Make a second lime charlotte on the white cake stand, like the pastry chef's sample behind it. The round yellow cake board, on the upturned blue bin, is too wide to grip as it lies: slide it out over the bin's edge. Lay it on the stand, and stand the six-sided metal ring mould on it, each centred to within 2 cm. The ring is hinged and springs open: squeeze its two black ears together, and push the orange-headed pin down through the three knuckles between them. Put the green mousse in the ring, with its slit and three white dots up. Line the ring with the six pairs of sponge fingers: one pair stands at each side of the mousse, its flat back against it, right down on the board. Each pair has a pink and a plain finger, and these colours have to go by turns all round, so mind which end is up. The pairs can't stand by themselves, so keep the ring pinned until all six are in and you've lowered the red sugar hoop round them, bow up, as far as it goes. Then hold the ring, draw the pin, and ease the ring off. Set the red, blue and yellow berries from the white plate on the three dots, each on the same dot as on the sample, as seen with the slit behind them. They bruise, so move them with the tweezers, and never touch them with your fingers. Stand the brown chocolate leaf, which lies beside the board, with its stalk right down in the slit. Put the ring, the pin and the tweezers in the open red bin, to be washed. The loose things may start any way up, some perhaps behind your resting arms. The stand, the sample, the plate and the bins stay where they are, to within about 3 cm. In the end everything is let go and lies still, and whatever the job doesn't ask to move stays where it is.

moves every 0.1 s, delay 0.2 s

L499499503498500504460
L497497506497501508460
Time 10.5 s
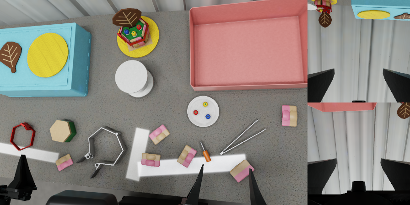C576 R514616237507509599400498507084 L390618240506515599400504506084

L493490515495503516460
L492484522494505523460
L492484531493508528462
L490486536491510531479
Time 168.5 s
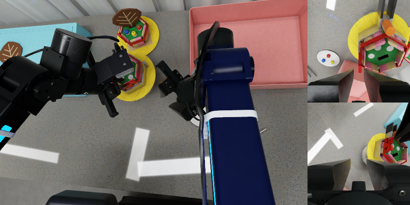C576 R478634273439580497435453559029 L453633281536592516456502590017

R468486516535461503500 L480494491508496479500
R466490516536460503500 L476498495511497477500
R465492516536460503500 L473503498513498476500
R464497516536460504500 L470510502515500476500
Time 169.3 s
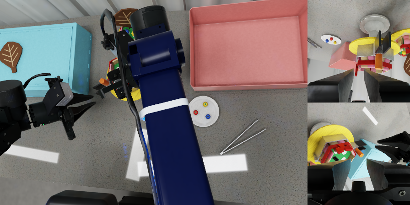C576 R454628283435576502440451437029 L430641275575556536452508588017

R460511512536460505500 L488523512513503490500
R465516510531466504500 L497515510510502494500
R471518508527471504500 L501510506506501497500
R481514506518481504500 L502503503
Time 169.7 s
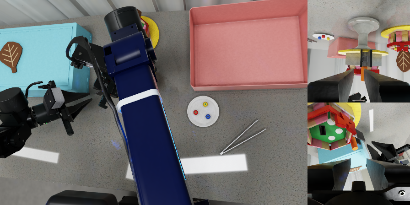C576 R440634287432573501481484403029 L424651279583539541455501589017

R489510504510490504500 L502501500
R494503503504496503500
R495500501502498503500
R496499500501498502500
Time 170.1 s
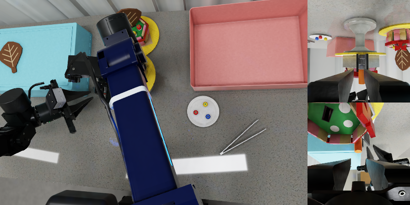C576 R436639288431572501497499400029 L424652280583537542455499589017

R496498500
R496498501
R497499500
R497500500
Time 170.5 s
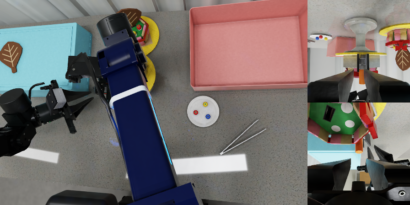C576 R436639289430572502498500400029 L424652280583537542455499589017

R498499500
hold
hold
hold
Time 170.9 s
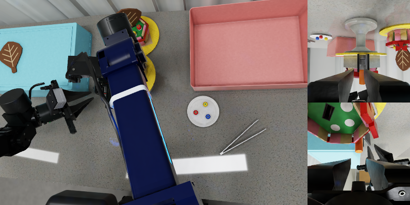C576 R435639288430571501499500400029 L424652280583537542455499589017

R499504501 L503504502500500500494
R499508500 L506507503500500500494
R500511499 L508506505
R501511499 L507503507
R500509500 L506503508
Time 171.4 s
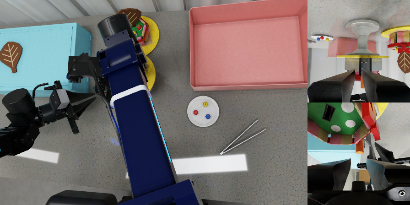C576 R435641289429571501499500400029 L427654280584537540456501590012

R500506500 L503502506
R500506500 L502502505
R500507500 L503502506
R500508499 L505503506
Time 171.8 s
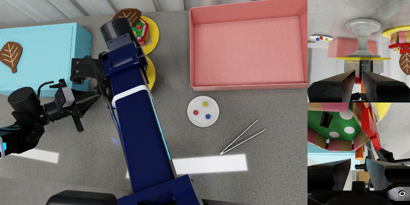C576 R435643289429571501499500400029 L429655281584537541456500590012

R500508499 L505503506
R500505500 L502502505
R500502500 L499500504
L498500504
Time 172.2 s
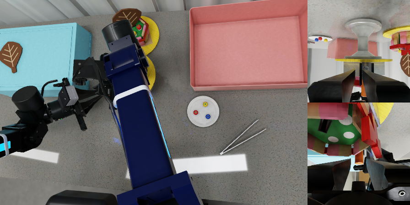C576 R435645289429571501499500400029 L431656282584537540456500590012

L498500504
L498500503
L498500503
L499500502
hold
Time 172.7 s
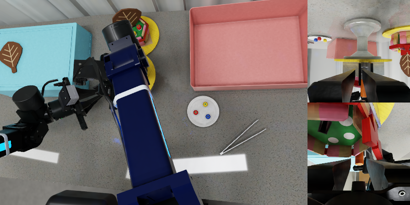C576 R435645289429571501499500400029 L431656282583537541456500590012

hold
R500501499500500500471 L500500501500500500488
R501500499500500500471 L500500500500500500488
R500499500500500500486
